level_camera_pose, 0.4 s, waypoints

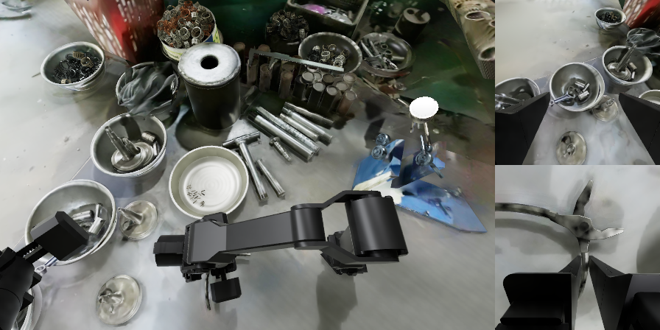R -59 661 64, 4 100 1, -22 -1 98, 8. L -351 404 56, -48 67 57, 77 0 64, 86. Camera 690, 0 90 44, 100 0 0
R485665266504600501478499598008 L412601264452567557577500564086

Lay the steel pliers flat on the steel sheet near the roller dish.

R486668266502600497477504597000 L412601264452567557576500564086
